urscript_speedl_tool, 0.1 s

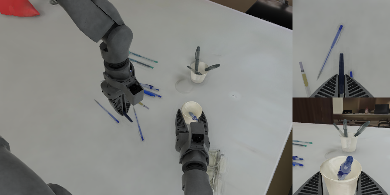R 154 795 513, 8 31 95, 100 0 -8, 68. L -77 768 509, 0 100 0, -77 0 -63, 9. Camera 825, 0 81 59, 100 0 0

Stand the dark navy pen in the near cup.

speedl(in_tool([0.000, 0.000, 0.000, 0.00, 0.00, 0.00]), a=5) # right
rq_move(115) # right
speedl(in_tool([0.076, -0.061, -0.045, 0.14, 0.56, -0.01]), a=5) # left
rq_move(246) # left
